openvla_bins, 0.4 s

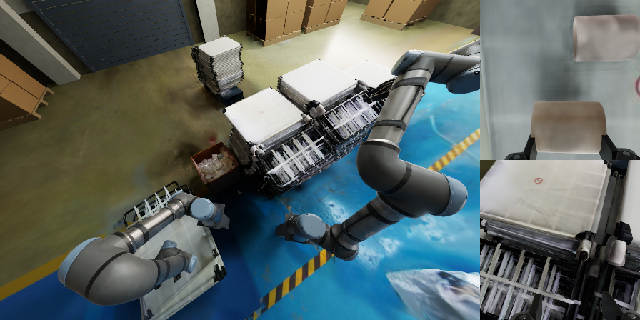R 656 -326 691, -41 8 91, 64 -68 35, 60. L -422 745 932, 9 53 84, -60 -65 47, 62. Camera 1592, -7 -51 -86

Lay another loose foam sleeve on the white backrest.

128 128 128 128 128 128 173 128 128 127 128 128 128 117
